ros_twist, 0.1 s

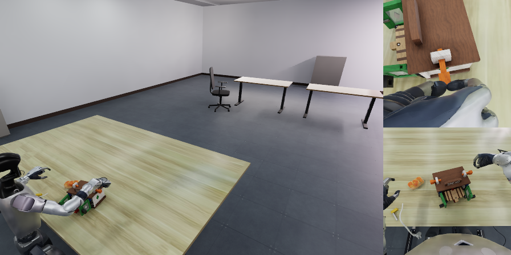R 397 -126 164, -9 57 -81, 99 11 -3, 0, tips -8 88 128, -4 102 127, -12 81 87, -26 81 86, -39 85 77. L 241 247 215, 76 -25 -61, 65 15 75, 41, tips 0 71 136, 0 126 135, 12 82 88, 27 82 88, 40 85 79. Camera -206 -1270 1109, 76 50 -41, 55 -84 0

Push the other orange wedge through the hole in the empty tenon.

right_twist: {linear: {x: 0.005, y: -0.008, z: -0.001}, angular: {x: 0.60, y: 0.17, z: -0.27}}
right_gripper: {position: 0.000}
right_thumb: {thumb_x: 0.000, thumb_y: 0.000, thumb_z: 0.000}
right_index: {index_x: 0.000, index_y: 0.000, index_z: 0.000}
right_middle: {middle_x: 0.000, middle_y: 0.000, middle_z: 0.000}
right_ring: {ring_x: 0.000, ring_y: 0.000, ring_z: 0.000}
right_little: {little_x: 0.000, little_y: 0.000, little_z: 0.000}
left_twist: {linear: {x: 0.000, y: 0.000, z: 0.000}, angular: {x: 0.00, y: 0.00, z: 0.00}}
left_gripper: {position: 0.045}
left_thumb: {thumb_x: 0.000, thumb_y: 0.000, thumb_z: 0.000}
left_index: {index_x: 0.000, index_y: 0.000, index_z: 0.000}
left_middle: {middle_x: 0.000, middle_y: 0.000, middle_z: 0.000}
left_ring: {ring_x: 0.000, ring_y: 0.000, ring_z: 0.000}
left_little: {little_x: 0.000, little_y: 0.000, little_z: 0.000}
